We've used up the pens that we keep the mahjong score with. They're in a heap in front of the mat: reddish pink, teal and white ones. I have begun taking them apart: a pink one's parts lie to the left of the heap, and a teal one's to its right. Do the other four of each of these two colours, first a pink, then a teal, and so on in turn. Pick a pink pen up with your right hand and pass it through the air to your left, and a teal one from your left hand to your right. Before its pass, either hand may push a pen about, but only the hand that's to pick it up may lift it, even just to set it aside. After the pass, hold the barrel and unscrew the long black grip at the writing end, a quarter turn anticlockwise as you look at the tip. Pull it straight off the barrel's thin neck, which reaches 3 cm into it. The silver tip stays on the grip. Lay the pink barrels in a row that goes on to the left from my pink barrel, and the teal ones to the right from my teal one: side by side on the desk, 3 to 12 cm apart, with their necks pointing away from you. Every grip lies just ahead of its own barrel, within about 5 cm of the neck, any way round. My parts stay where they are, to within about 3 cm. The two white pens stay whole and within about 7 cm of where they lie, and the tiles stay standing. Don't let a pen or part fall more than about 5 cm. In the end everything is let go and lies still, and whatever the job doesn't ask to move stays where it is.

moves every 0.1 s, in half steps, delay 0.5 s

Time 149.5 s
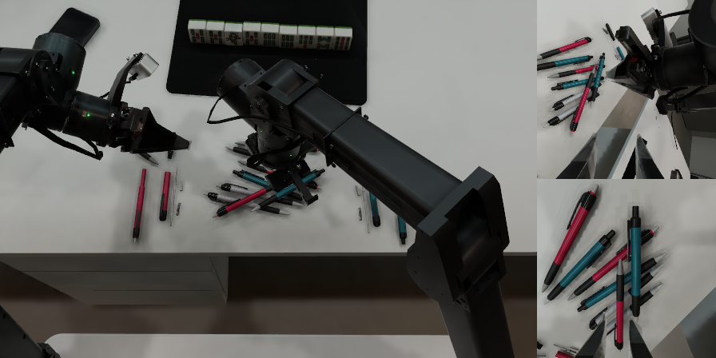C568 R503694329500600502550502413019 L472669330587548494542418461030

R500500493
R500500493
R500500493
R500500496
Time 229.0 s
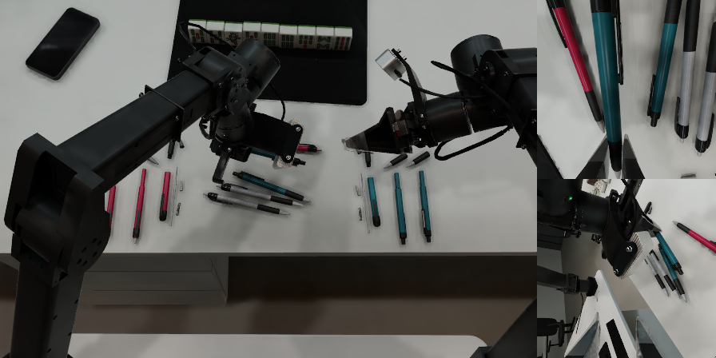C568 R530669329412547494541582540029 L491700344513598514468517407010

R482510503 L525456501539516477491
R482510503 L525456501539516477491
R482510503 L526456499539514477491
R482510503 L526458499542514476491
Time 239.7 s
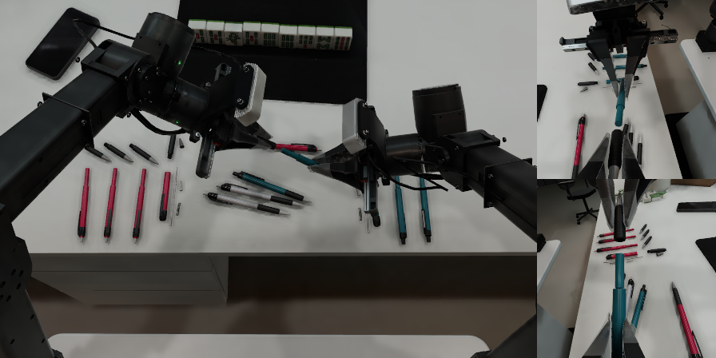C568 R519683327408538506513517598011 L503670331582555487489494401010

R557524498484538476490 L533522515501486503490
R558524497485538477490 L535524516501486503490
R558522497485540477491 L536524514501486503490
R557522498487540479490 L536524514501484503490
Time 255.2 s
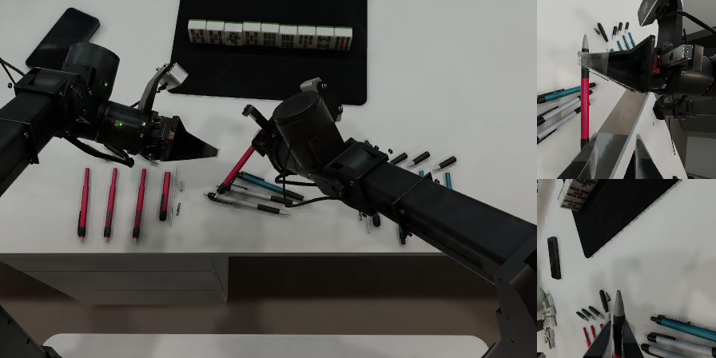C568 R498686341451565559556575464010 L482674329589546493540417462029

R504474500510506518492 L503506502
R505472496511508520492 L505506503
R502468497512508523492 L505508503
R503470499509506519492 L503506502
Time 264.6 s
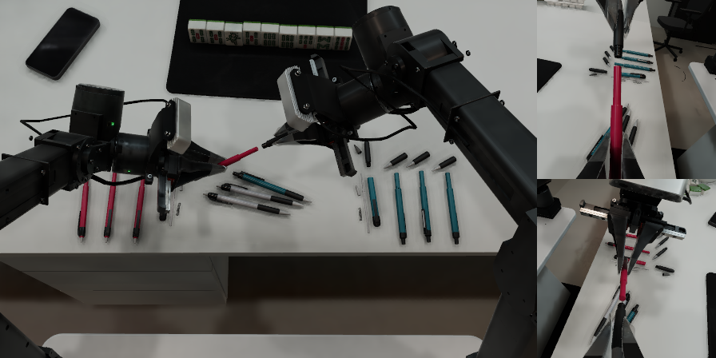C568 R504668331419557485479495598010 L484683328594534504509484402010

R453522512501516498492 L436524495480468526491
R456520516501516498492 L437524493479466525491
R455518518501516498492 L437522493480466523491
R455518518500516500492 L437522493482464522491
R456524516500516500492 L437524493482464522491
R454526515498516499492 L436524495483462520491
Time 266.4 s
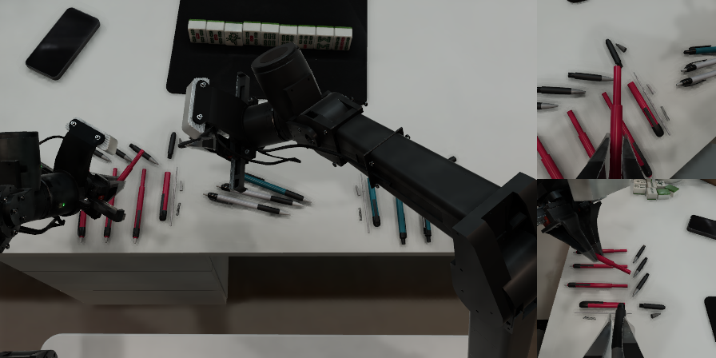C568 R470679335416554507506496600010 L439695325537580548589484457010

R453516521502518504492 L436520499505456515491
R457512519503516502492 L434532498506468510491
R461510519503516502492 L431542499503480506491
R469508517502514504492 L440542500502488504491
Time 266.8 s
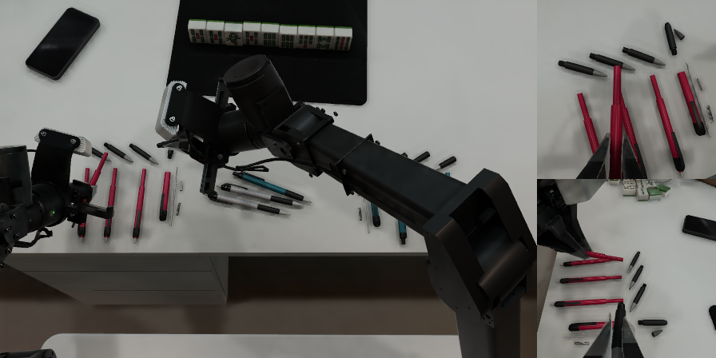C568 R463682336416553513513497599010 L429698324518583553597492479010

R466512519502516504492 L471534502
R458512520502516504492 L492530505
R452514518502518504492 L500522504
R453514517501518505492 L498514503
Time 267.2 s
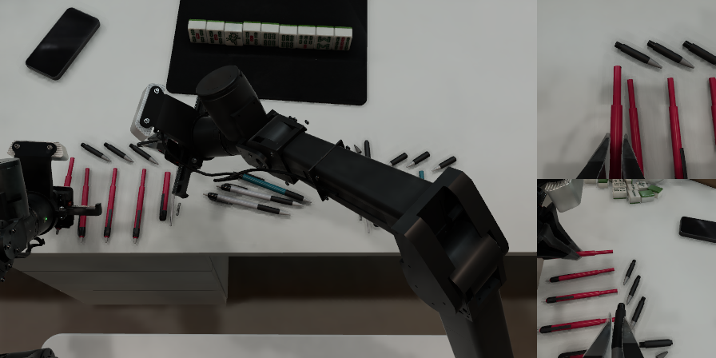C568 R455685337417552518519497598010 L416704323501583556600499501010

R454514519503518506492 L498506503503502502515
R456514520503518506492 L500504500502502501515
R457512521501518505492 L495480481495502501512
R460510521501516505492 L491458460488502500500
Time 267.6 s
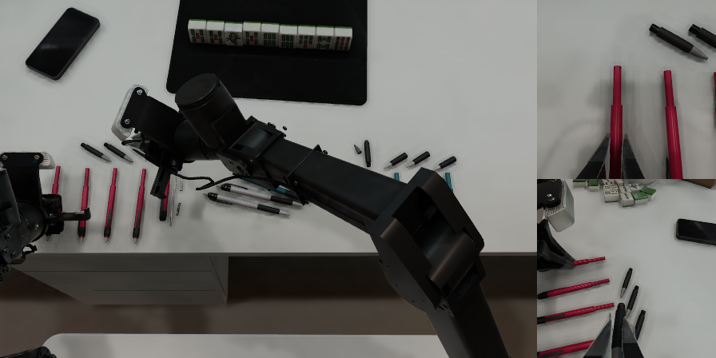C568 R447687338417551523525497597010 L413710322499582557600499503010

R464510518502516504492 L488448449484502500500
R451518520501520505492 L486456441477502500500
R437526524503524506492 L483462439470502499500
R431532522500524507492 L481464438468502500500
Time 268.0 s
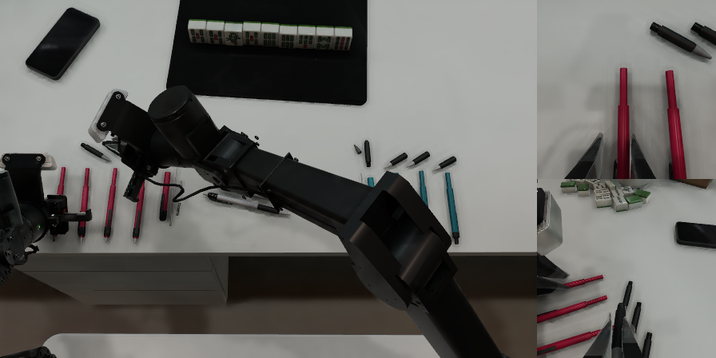C568 R439690339418550529532498595010 L412709322499582557600500502023

R457524519500520504492 L490478454478502498500
R466524522500518504492 L490480457478502498500
R466522526501516505492 L488478458478502498500
R467528525502516504492 L486474461479502499500
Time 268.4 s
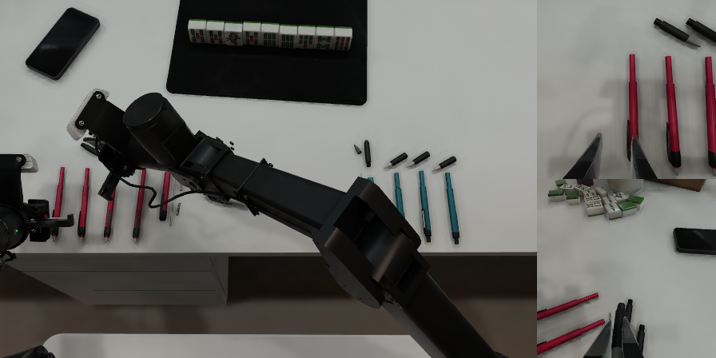C568 R429693342419547536540499592010 L409698314498588548600501503023

R472530516502512501492 L489482463481502501500
R477522515502512501492 L490486469483502502500
R484514516501512503492 L492490474486502501500
R494510515502510501492 L494496483490500501500
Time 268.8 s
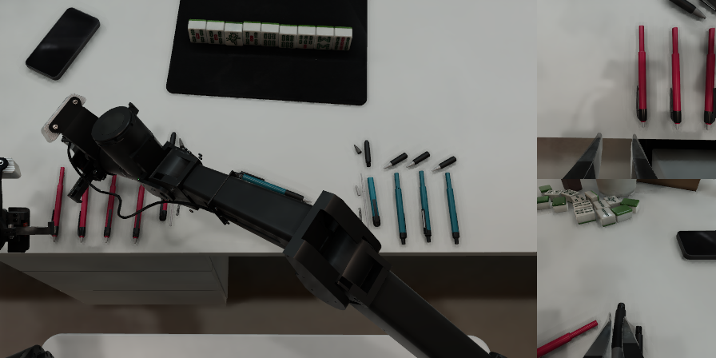C568 R420698344420544542547500589010 L406692307499593537600500503023

R501514510500508500492 L497500489
R503514511502506501492 L497502494
R501516510502506501492 L496502495
R501518510503506502492 L498502496
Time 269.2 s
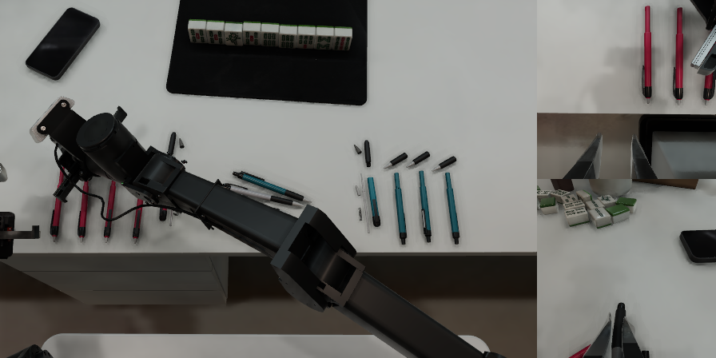C568 R414702346422544544550501587010 L404688302500596528600500502023

R501516510503506502492 L498502496
R501508510502506504492 L498502496
R501502510502506504514
R501500510503506502513
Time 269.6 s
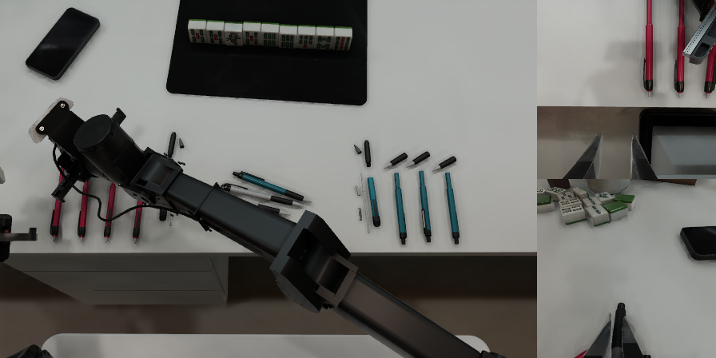C568 R414705346422544544550501587010 L404688301500596527600500502023

R501498510503506502510
R501498510503506502500
R501500510503506502500
R501498510503506502500
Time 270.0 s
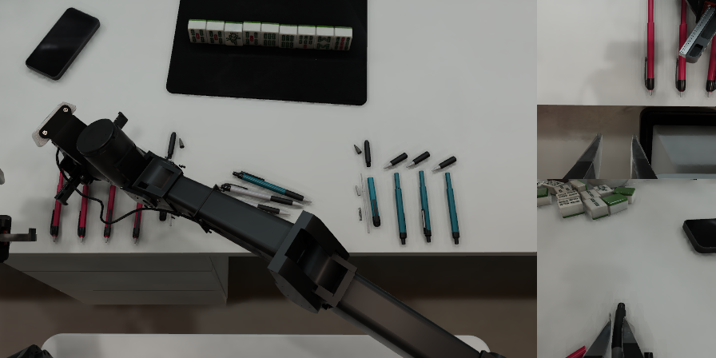C568 R414707346422545544550501587011 L404689301499597526600500502023

R500496507
R499496502
hold
hold
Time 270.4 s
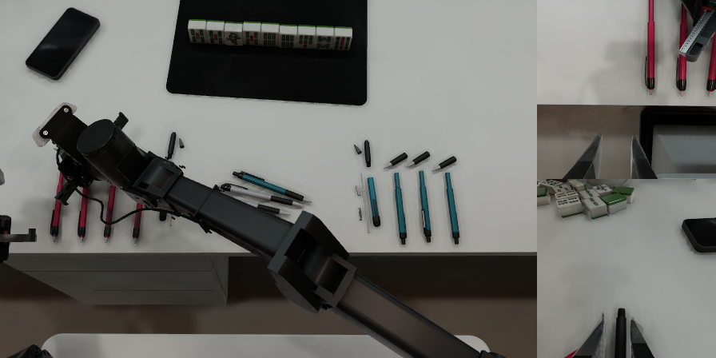C568 R414707346423544545551501586021 L404689301499597526600500502023

hold
hold
hold
hold
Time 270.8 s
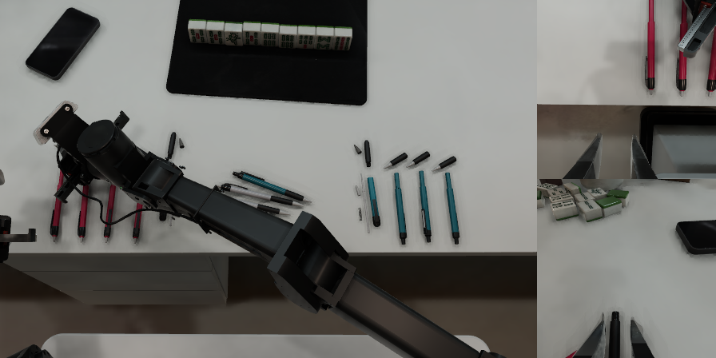C568 R414707347423543547552500585021 L404689301499597526600500502023

hold
hold
R516472496497500501500
R531448490
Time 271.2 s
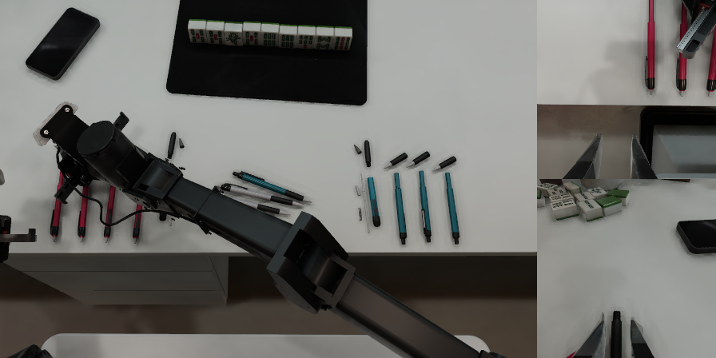C568 R414707347423543547552500585021 L404689301499597526600500502023

R532420493498500508500
R542418499496500514500
R559446498488500512500
R567466497485500510500
R567462500484500511500 L528500507499492497500
R567456500484500511500 L555502514499484495500
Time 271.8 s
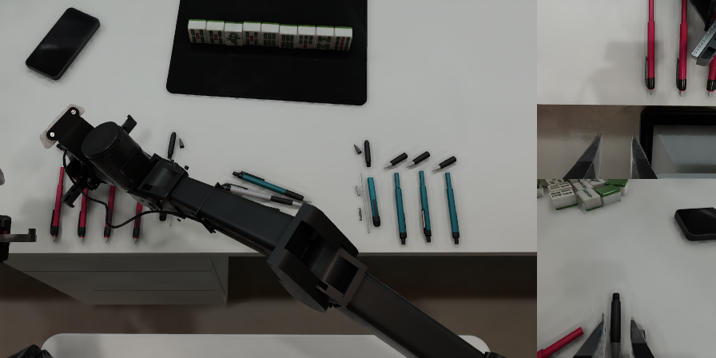C568 R420700345424545547553502585021 L404689301499597526600500502023

R566458499484500511500 L568502514497478494500
R566462495485500510500 L566504513495472492500
R567466493485500510500 L568504514495470492500
R568468496485500510500 L565502515495470492500
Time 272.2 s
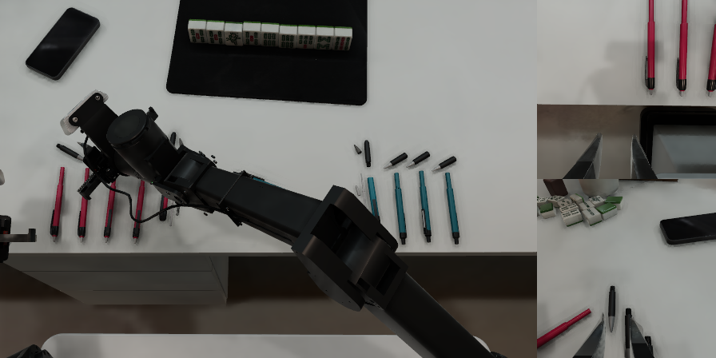C568 R431695344422546544554511584021 L405689301499597525600501503023

R569470497482500510500 L564500517496470495500
R570472495483500509500 L564500517496470495500
R569474494483500509500 L565502515496470495500
R570478492483500509505 L564500517496470495496
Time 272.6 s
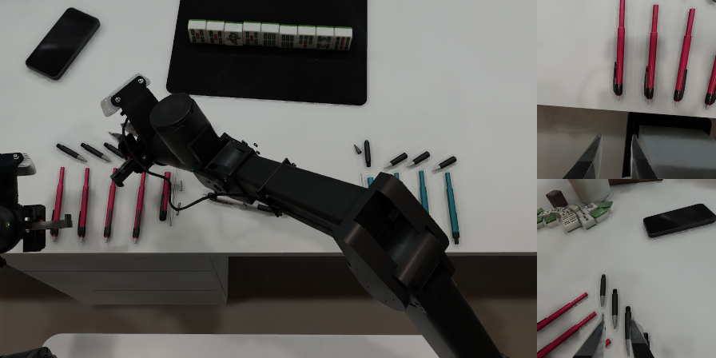C568 R445689344421546541555522580021 L419689304500597523599496514023

R571480493483500509505 L566500518496470495500
R573482494483500509500 L564500517496472495500
R571484493482498508500 L565502515496472495500
R572486491483498506500 L565500515496472495500
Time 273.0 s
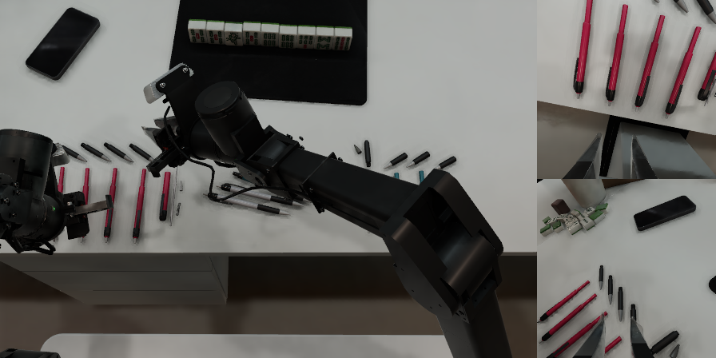C568 R459684344420546538555533576021 L432690307500598519596494528023

R573490490481498505500 L565500515497472498500
R573492490481500505500 L564500517497472498500
R576494489481500505500 L564502517497472498500
R574494488481498505500 L564502514495472497500
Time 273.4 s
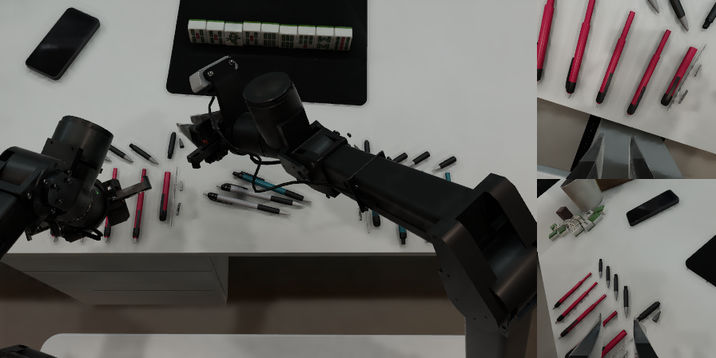C568 R473680343418545535555544571025 L445690310501599516591493542020

R574494488480498507500 L564500514495472497500
R573494487478498506500 L565500512494472499500
R573494487479498504500 L565500512494474499500
R574492485479498504505 L563502511494474499495
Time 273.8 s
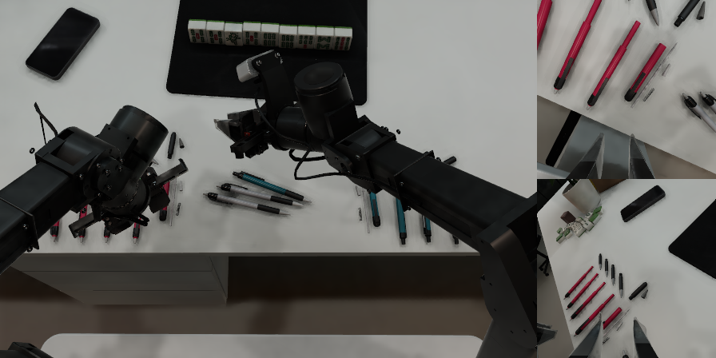C568 R488678343417546533555552565025 L458691314501599513583492554020

R575494484481498505505 L565502512494474499495
R575494484481496505500 L566502511495474497500
R572494484481496505500 L567504509495474497500
R572492484479496504500 L565506508494474499500
